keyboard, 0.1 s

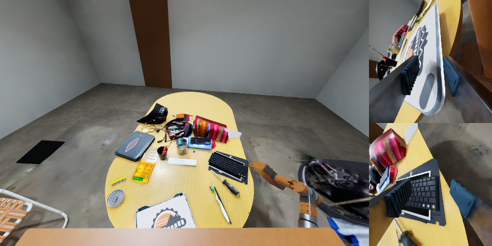R 462 735 447, -10 69 72, 73 54 -41, 58. L -128 772 47, 55 46 69, 24 71 -66, 35. Base. Camera 820, 1 63 78, 100 -1 0

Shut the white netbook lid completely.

L> f3
